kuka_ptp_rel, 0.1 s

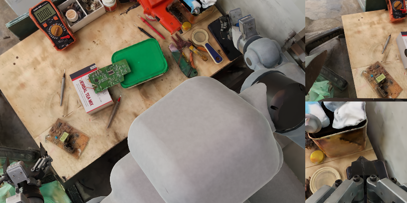R joints -109 69 50 116 35 -28 6, 299 -436 86, 68 -18 -71, -26 -97 0, 0. L joints 120 -73 -71 -135 -25 30 32, 301 334 259, 79 -21 -58, -24 -97 2, 101. Camera 52 57 1368, 12 -9 -99, -61 -79 0

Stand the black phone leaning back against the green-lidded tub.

R: PTP_REL {A1 1.38, A2 0.02, A3 -0.61, A4 -1.63, A5 -0.02, A6 0.08, A7 0.30}
